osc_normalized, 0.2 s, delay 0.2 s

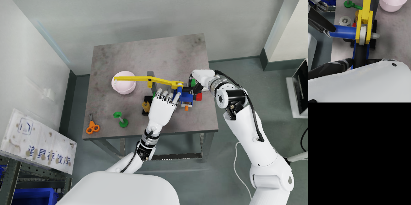R 555 -112 168, -6 67 -74, 99 10 1, 20, tips -39 129 188, -45 168 207, -50 121 152, -70 125 143, -91 130 136. L 515 -77 196, 79 -61 -12, 4 -15 99, 16, tips 22 102 201, 22 154 212, 33 118 159, 55 122 155, 77 127 151. Camera 123 -129 908, 44 18 -88, 9 -98 -15

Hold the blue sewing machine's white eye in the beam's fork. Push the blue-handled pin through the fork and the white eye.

[-0.002, 0.007, -0.015, 0.011, -0.004, 0.007, 1.00, 0.000, 0.000, 0.000, 0.000, 0.000, 0.000, 0.000, 0.000, 0.000, 0.000, 0.000, 0.000, 0.000, 0.000, 0.000, 0.001, 0.003, -0.010, 0.000, 0.000, 0.000, 1.00, 0.000, 0.000, 0.000, 0.000, 0.000, 0.000, 0.000, 0.000, 0.000, 0.000, 0.000, 0.000, 0.000, 0.000, 0.000]
